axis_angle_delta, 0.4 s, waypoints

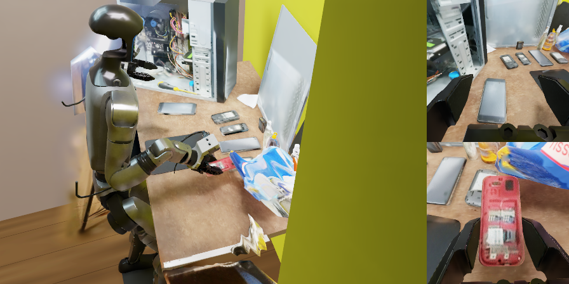R 253 -166 63, 79 7 -61, 1 -100 -10, 47. L 165 279 178, 90 -35 -25, -35 -93 4, 82. Camera -72 -1047 917, 26 73 -63, 94 -34 -1

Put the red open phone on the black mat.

right position: 3.0 12.9 1.6; rotation: 0.07 -0.20 0.98 41.7; gripper: 3.6
